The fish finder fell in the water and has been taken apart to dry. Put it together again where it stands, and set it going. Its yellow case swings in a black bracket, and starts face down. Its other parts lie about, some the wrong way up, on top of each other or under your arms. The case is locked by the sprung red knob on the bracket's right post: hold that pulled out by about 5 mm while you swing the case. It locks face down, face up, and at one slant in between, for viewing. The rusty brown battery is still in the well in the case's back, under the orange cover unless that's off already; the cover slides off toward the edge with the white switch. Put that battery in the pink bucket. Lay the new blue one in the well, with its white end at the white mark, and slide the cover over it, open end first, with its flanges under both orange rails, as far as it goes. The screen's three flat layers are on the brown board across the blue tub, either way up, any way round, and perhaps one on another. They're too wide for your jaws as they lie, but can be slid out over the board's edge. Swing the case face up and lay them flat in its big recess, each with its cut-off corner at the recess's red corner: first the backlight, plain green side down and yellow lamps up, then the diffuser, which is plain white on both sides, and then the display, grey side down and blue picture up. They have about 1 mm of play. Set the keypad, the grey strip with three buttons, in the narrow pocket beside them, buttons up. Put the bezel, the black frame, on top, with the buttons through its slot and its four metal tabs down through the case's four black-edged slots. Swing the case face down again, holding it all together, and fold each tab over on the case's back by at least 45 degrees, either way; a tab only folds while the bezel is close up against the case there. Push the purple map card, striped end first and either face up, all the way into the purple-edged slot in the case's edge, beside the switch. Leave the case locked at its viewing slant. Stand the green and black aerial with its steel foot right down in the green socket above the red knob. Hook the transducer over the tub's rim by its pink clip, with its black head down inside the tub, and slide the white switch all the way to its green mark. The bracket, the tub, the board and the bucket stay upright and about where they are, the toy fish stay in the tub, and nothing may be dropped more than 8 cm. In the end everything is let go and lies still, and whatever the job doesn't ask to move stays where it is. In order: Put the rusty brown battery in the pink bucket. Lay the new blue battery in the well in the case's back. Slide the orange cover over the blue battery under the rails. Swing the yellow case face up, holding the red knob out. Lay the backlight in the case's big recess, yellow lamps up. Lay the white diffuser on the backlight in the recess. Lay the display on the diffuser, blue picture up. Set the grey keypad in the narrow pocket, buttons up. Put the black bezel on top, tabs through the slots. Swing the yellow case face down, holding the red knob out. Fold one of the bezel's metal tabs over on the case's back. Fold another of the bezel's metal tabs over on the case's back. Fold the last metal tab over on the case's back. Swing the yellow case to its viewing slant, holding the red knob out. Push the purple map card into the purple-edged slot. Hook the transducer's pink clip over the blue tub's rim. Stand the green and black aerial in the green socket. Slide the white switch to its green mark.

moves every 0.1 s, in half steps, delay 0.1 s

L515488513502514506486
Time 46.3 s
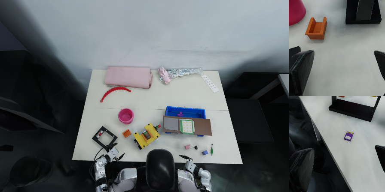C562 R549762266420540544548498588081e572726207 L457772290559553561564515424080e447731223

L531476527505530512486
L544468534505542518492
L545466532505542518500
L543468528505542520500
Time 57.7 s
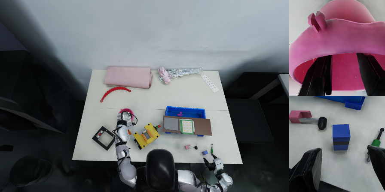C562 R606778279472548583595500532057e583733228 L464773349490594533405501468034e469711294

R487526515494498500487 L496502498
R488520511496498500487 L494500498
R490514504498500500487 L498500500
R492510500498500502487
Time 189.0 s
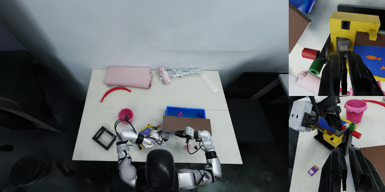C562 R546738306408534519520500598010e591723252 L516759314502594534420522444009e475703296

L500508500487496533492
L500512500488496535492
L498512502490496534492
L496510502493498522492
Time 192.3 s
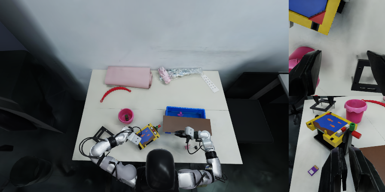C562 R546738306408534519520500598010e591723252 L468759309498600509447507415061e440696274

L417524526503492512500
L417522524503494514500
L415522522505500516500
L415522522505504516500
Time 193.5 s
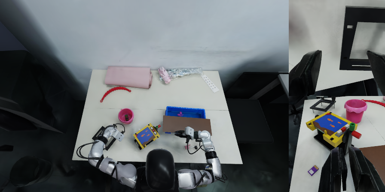C562 R546738306408534519520500598010e591723252 L439768317482597514444501417061e438699271

L476504503500502506500
L478504503
L478504503500502504500
L478506501
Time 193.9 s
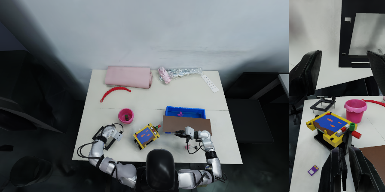C562 R546738306408534519520500598010e591723252 L436768318480597514443501418061e438700271

L482504501
L488502499
L492500498
L494500498
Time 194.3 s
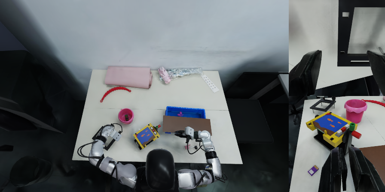C562 R546738306408534519520500598010e591723252 L434769318480597514442500418061e438700272

L494500498
L494500498
L494500498
L496500498
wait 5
L496518502502500502494
L490536504504500502494
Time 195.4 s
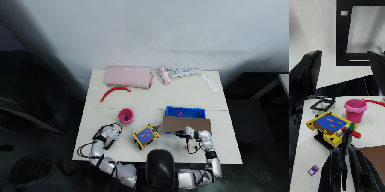C562 R546738306408534519520500598010e591723252 L434770318479597515443500418059e438701272

L490542506502500502487
L488536509502500502487
L492524508502500502487
L492518504500500502487
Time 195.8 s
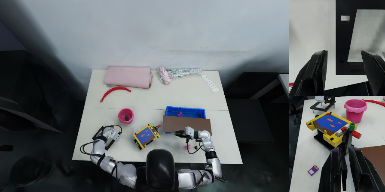C562 R546738306408534519520500598010e591723252 L432776319478596516443500418042e439704273

L498508504500500500487
L498504502500500500487
L500502500500500500487
L502502500500500500487
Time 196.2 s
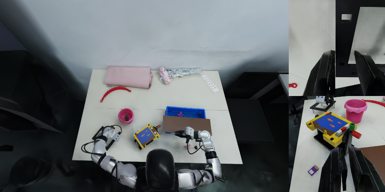C562 R546738306408534519520500598010e591723252 L432777319478596516443501418021e440705274

L502502500498500500487
L502502500498500500489
L502502500498500500494
L502502498500500498494
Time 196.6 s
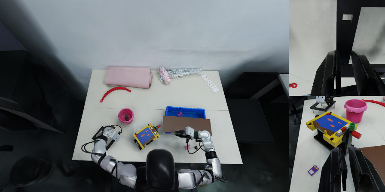C562 R546738306408534519520500598010e591723252 L432777319478596516443500418018e440704274

L504472498500504498494
L508442498500506498504
L528426493498520498500
L552432490496532496500
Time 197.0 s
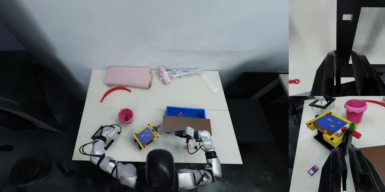C562 R546738306408534519520500598010e591723252 L434768319479596517438500422019e438700271

L567442485494542494500
L569446485494546494500
L565448485496546496500
L567448485496548496500
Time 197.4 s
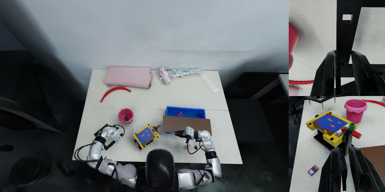C562 R546738306408534519520500598010e591723252 L444760316486597518422500437019e437696268

L565452485498546496500
L565454485498546496500
L565460485498546498500
L567462485500546498500
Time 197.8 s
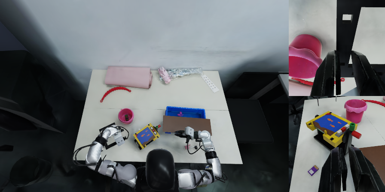C562 R546738306408534519520500598010e591723252 L454753314492598519408500461019e437693267

L567466485500546498500
L567468485500546496500
L567472485500546498500
L567474483502546498500
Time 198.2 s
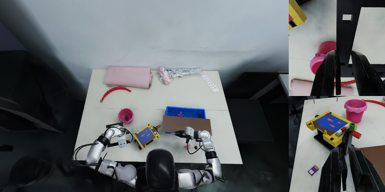C562 R546738306408534519520500598010e591723252 L466747311499598520400501490019e438692269

L567478483502548498500e507508520
L565478485504546498500e509510522
L569478487504546496500
L568474489506546498500
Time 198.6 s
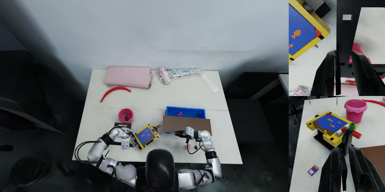C562 R546738306408534519520500598010e591723252 L477744308505598520402501518019e441693273

L567484485504546498500
L565488483504546498500
L565496483504546498500
L563498485506546500500
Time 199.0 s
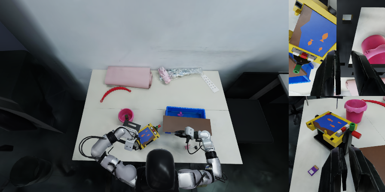C562 R546738306408534519520500598010e591723252 L487743305510598519409501541019e444694278

L565504485506546500500
L565508487506544498500
L561510487506542498500
L554510492506536498500
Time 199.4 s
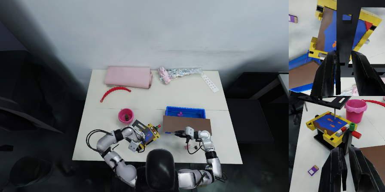C562 R546738306408534519520500598010e591723252 L499746302516597518423501564019e450696285

L544508492504528498500e529522527
L526504497502516498500e519518515
L522500499504514498500
L520498501506514500500
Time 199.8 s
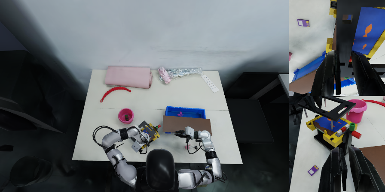C562 R546738306408534519520500598010e591723252 L505748300519597516433501574019e454699289

L524502497504516500500
L520500499502512498500
L520500499502512498500
L520500499502512498500
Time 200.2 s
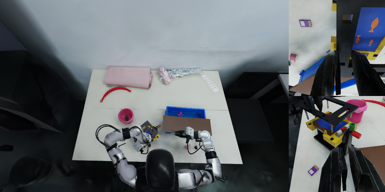C562 R546738306408534519520500598010e591723252 L507749300519597515438500578019e457700290

L520500499502512498500
L514498499504508498500
L510496500
L506494500
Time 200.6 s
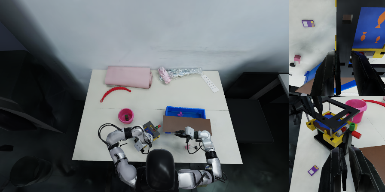C562 R546738306408534519520500598010e591723252 L509749300520597515442499581019e458701291

L506494500
L506494500
L506494502
L504496500
L502496500
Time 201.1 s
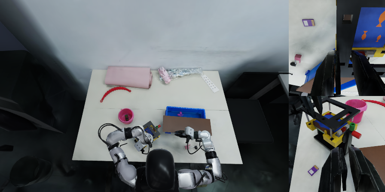C562 R546738306408534519520500598010e591723252 L510749299521597515442500581019e458701291

L502498500
hold
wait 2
L500506500500500498490
L500510500
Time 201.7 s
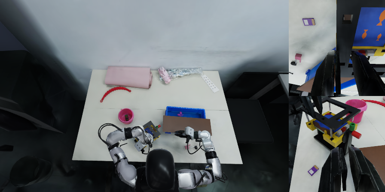C562 R546738306408534519520500598010e591723252 L510749299521596515442500582019e458701291

L500514500
L500512500
L500518498
L500524498
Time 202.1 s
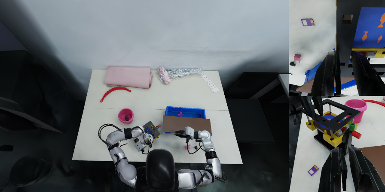C562 R546738306408534519520500598010e591723252 L510752300522596516442500581019e458704291

L500530500
L500530500
L500528500
L500524502
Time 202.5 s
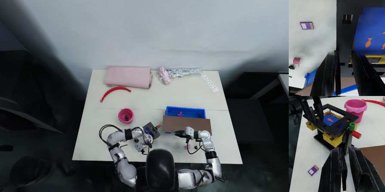C562 R546738306408534519520500598010e591723252 L510756299522596516442500582019e458706291

L500520500
L500520500
L500520500
L498520500
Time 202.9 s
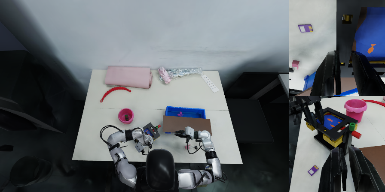C562 R546738306408534519520500598010e591723252 L510759299522596516442500582019e458709291

L498514500
L500508500
L500504500
L500504498
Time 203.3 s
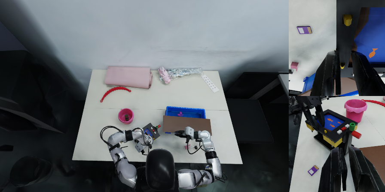C562 R546738306408534519520500598010e591723252 L510761300522596516442500582019e458710290

L500504498
L500504498
hold
hold
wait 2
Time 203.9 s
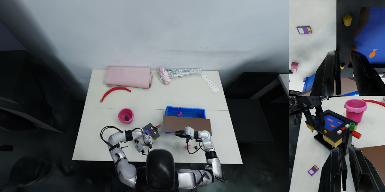C562 R546738306408534519520500598010e591723252 L510761300522596516442500582019e458710290

R500500500500500500528 L496488496500500500537
R500500500500500500528 L494474494500500500537
R500500500500500500516 L488456491496494496526
L487446489492486490507
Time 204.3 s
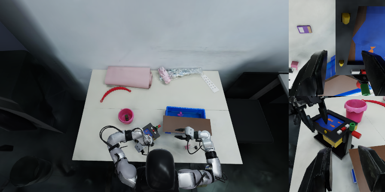C562 R546738306408534519520500598037e591723252 L509757299522596516441500581053e456708290

L490458490485476485500
L498472494481470479500
L500484498481464477500
L500486500481464477500
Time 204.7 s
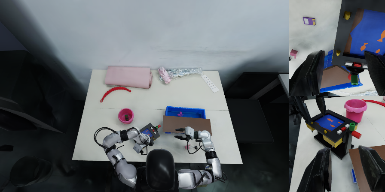C562 R546738306408534519520500598037e591723252 L507752299529595512429513569053e452705287

Re504488500 L500488500481464477500
Re506486500 L502488502481464477500
L500488502481464477500
L502486502481464477500
